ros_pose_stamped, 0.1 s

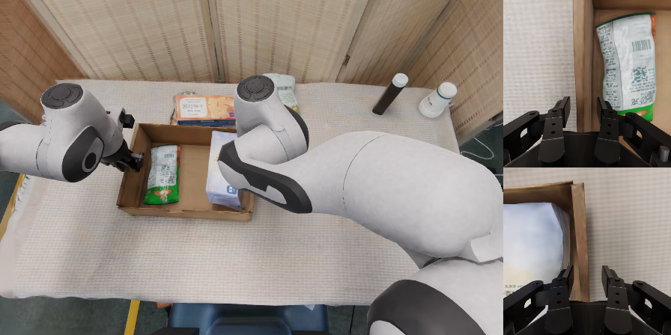R 568 -23 103, 1 -2 -100, -8 -100 2, 34. L 535 337 100, -2 2 -100, -5 -100 -2, 34. Camera 232 -15 858, 38 0 -93, 2 -100 1
right_pose: {position: {x: 0.5683, y: -0.0230, z: 0.1026}, orientation: {x: 0.999, y: -0.039, z: 0.006, w: 0.009}}
right_gripper: {position: 0.0342}
left_pose: {position: {x: 0.5352, y: 0.3374, z: 0.1004}, orientation: {x: -1.000, y: 0.027, z: 0.009, w: 0.012}}
left_gripper: {position: 0.0338}

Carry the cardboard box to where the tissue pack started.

right_pose: {position: {x: 0.5544, y: -0.0202, z: 0.1669}, orientation: {x: 1.000, y: -0.021, z: -0.003, w: 0.003}}
right_gripper: {position: 0.0343}
left_pose: {position: {x: 0.5395, y: 0.3367, z: 0.1660}, orientation: {x: -1.000, y: 0.022, z: -0.001, w: 0.003}}
left_gripper: {position: 0.0342}
